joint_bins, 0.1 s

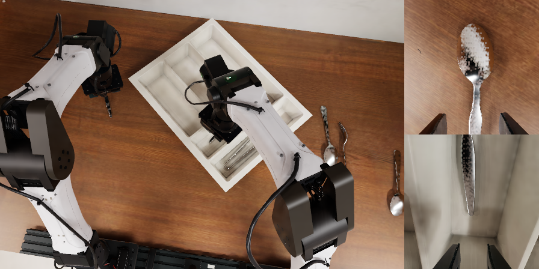R joints 32 127 104 -69 -8 67, 346 -5 75, -10 11 -99, -58 -81 -3, 19. L joints 5 127 97 -54 -17 -23, 438 343 40, 4 30 -95, 49 -84 -24, 36. Camera 152 6 747, 26 4 -96, 15 -99 0

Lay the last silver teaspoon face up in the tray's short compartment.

128 127 129 126 128 128 50 128 128 126 131 128 129 95
